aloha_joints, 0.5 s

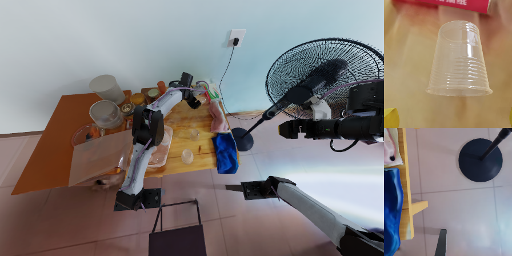R joints -14 61 78 -81 -6 -13, 210 -344 279, 45 -1 -89, 0 -100 1, 94. L joints -25 147 130 -36 15 33, 555 2 72, 42 -47 -77, -85 -50 -15, 78. Camera 46 73 638, 46 -6 -89, -6 -100 3
[-0.441, 2.569, 2.267, -0.628, 0.254, 0.568, 0.83, -0.238, 1.058, 1.369, -1.421, -0.103, -0.220, 0.99]

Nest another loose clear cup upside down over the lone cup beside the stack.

[-0.446, 2.561, 2.274, -0.580, 0.294, 0.569, 0.83, -0.238, 1.058, 1.369, -1.421, -0.103, -0.220, 1.00]
